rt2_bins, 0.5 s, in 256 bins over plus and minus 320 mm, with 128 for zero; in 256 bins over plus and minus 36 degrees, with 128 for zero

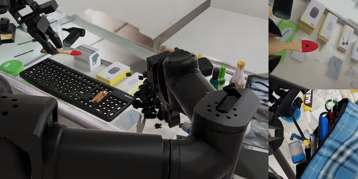R 497 -242 29, 21 0 -98, -54 -83 -12, 16. L 622 358 26, 31 -36 -88, -90 -42 -15, 38. Camera -152 -551 667, 67 45 -59, 56 -83 0

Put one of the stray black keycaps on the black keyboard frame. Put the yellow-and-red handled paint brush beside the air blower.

0 123 170 140 128 128 128 255 152 110 134 132 119 173 255
